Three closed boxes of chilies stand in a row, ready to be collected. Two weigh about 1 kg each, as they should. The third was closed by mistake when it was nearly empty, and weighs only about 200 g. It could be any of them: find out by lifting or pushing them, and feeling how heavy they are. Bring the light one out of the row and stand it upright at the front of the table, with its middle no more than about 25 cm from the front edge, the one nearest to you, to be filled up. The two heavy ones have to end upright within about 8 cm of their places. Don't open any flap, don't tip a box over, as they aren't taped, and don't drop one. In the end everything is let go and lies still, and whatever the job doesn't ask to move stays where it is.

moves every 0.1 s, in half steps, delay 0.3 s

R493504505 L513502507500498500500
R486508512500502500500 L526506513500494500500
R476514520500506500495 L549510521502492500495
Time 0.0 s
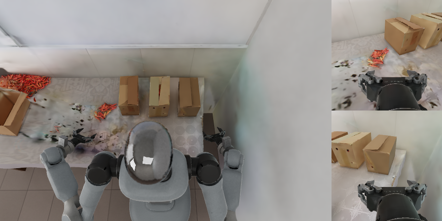C563 R575781363479556580597499526102e568743216 L373786361530561574593499463102e398752231

R467518526500508500495e519500508 L562510528502490500495
R465516526e529494506 L562506526502492498500e530506489
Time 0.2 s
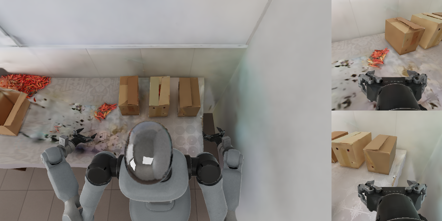C563 R574782364480557580597499525102e567744217 L375787362528561574594499465102e401753231

R459520521498502502494 L562504528502492498495e525500488
R463520526500506502495 L566512527500490500500
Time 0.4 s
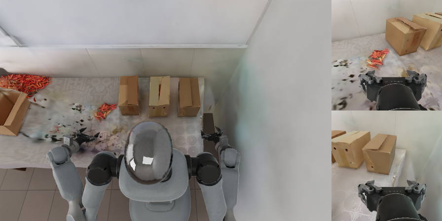C563 R571784367483556581598499521099e569745218 L382788365524560576595500470098e405755230

R462516528502506500500e511516518 L572510530502490500500
R462518528500506500494e519512520 L569506531504490499495
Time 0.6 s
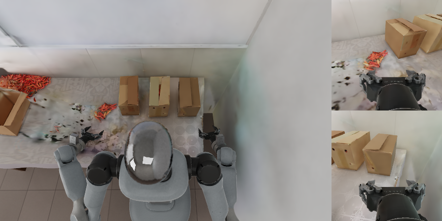C563 R568786369484557580598499521097e570746219 L386789367522560577596499473097e408756229

R458518527500506500495 L570508529502490498500e521500494
R460518527500506502500 L568508529502490498500e508494491
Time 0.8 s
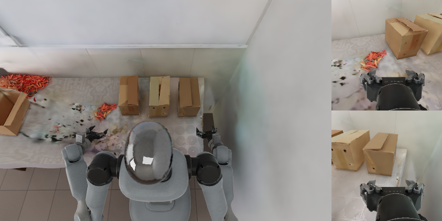C563 R564789372487557581599499517093e571748221 L394791371517560578598500478094e414758230

R462520528500506502494e507526528 L571512525500490500495
R466520530500508500495e513526531 L572512528502490498500
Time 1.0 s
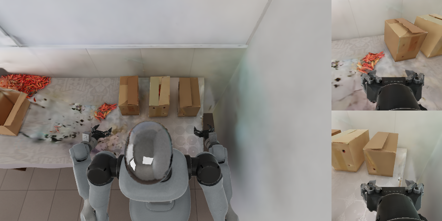C563 R561790374488557581599498516090e570750223 L399792373515559579598500482091e416758229

R462522528500506502500 L572506530502490498500
R464520530500506502494 L565508531502488498495e420480503
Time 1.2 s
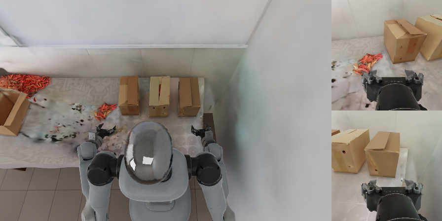C563 R558792377490557582599499513088e570753226 L405794376511559580599500486089e418759229

R469522533498508500494e499534540 L570512529500490498495e407486517
R467520535500508500500e506530544 L570518527500490502500
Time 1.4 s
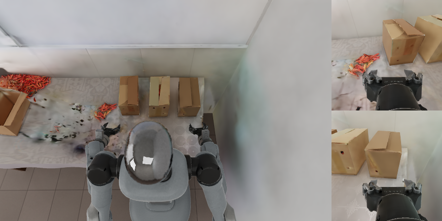C563 R554794380492557582599499511085e570756229 L412794379507558581600500491087e417759230

R471520535 L569514535500492498500
R475518538 L561514542500492498500e471532560
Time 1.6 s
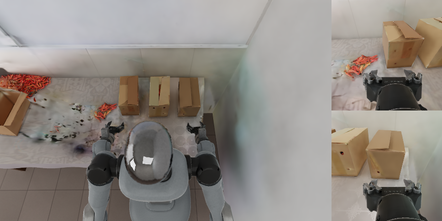C563 R550796384495557582600499506081e570760233 L419796383502557582600501497083e412759232

R483516537e519524548 L550516538500492500500e479530559
R489510524e532510536 L538512523
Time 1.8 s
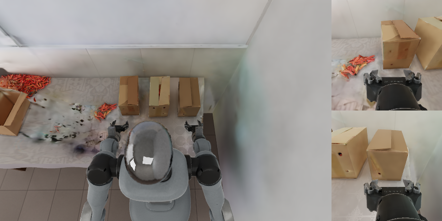C563 R548798387495557582600499506080e570763237 L425797386500557582600499500082e409761236

R496506522 L518508526
R500506524 L504508531e473512544
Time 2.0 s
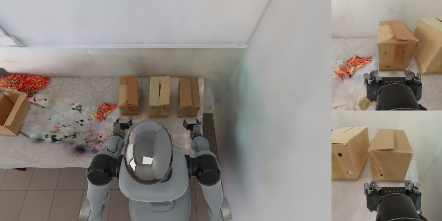C563 R546799390496557582600500505080e571765241 L430798390497557582600500503082e408764241

R502506523e526506533 L502508531e465508544
R501506518e535500531 L501506525
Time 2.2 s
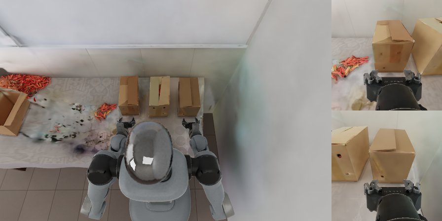C563 R545800392495557582600499506080e573766244 L432799392498557582600499503082e407766245

R503502517 L502506521
R502502513 L501506516e468498529
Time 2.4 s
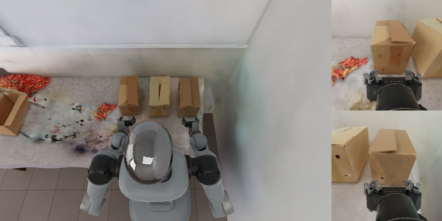C563 R545800395495557582600500506080e575766247 L432799396497557582600499503082e404767249

R502504509 L502506513e456492530
R501506506e538492523 L500502512
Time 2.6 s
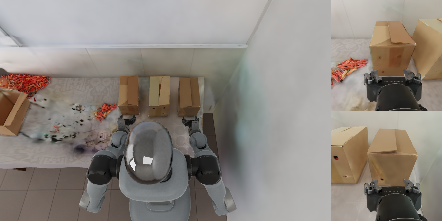C563 R545800396495557582600499506080e577767249 L432799398497557582600500503082e402767252

R500504508e550488528 L502504511
R502502509 L500504510e467492526
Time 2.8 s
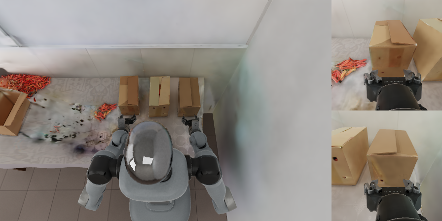C563 R545800397495557582600499506080e579767250 L432800399497557582600499504082e399767254

R500502508 L502506509e456486530
R501502504e533490520 L501502506
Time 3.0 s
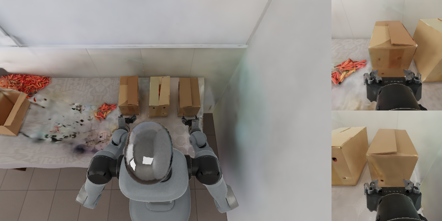C563 R545801398495557582600499506080e582766253 L432800400498557582600499503082e396767257

Re534488516
Le486494508
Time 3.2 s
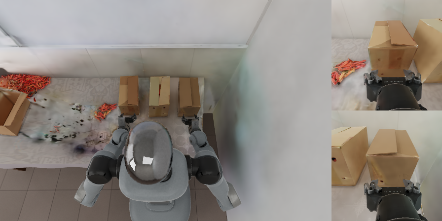C563 R545801399495557582600499506080e584765254 L432800401497557582600499504082e394766259

Le486494508
hold
